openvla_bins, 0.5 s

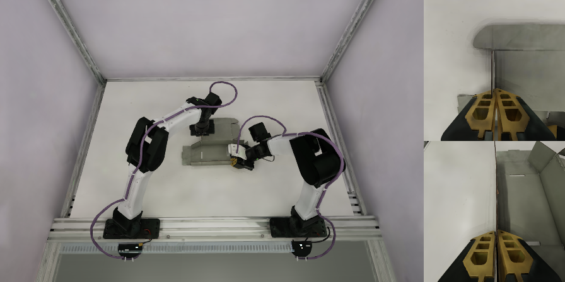R 89 95 1025, -69 39 61, -3 -86 51, 1. L -43 -35 1057, -2 30 95, 100 -2 3, 1. Camera 955, 0 -49 -87

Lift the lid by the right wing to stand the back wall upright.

128 128 128 128 128 128 0 128 128 128 128 128 128 0
